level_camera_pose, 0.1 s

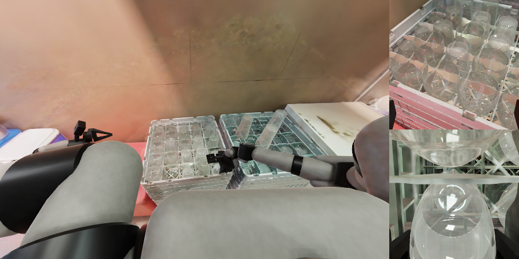R 141 654 337, -26 96 -4, -13 0 99, 58. L -382 433 353, 79 35 50, 54 0 -84, 89. Base. Camera 1410, 0 71 70, 100 0 0
R535664334474596496487500599058 L404608338579535550554500416089 B500500500

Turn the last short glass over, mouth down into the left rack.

R535664334474596496487500599074 L404608338579535551554500416090
